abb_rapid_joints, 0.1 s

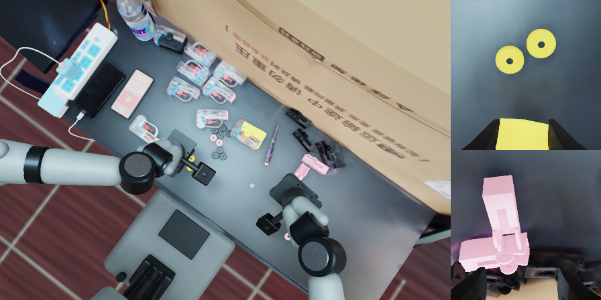R joints -56 45 -63 -91 -62 -34 -47, 512 -151 108, 35 4 -93, 9 99 8, 38. L joints -53 45 -72 -112 -4 56 -58, 399 130 69, -2 -3 -100, -100 -4 2, 26. Camera 441 -2 834, 6 6 -100, 59 -81 -1
T_ROB_R: MoveAbsJ [-56.2,45.4,-62.6,-91.2,-61.5,-34.2,-47.3], vmax, fine, tool0;
T_ROB_R: g_MoveTo 37.6;
T_ROB_L: MoveAbsJ [-53.1,45.3,-71.9,-111.5,-4.4,56.4,-58.0], vmax, fine, tool0;
T_ROB_L: g_MoveTo 26.0;

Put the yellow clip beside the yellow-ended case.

T_ROB_R: MoveAbsJ [-56.8,36.6,-58.8,-77.2,-66.2,-45.4,-46.3], vmax, fine, tool0;
T_ROB_R: g_MoveTo 39.1;
T_ROB_L: MoveAbsJ [-50.3,44.1,-74.0,-108.6,-8.0,54.4,-55.2], vmax, fine, tool0;
T_ROB_L: g_MoveTo 15.2;
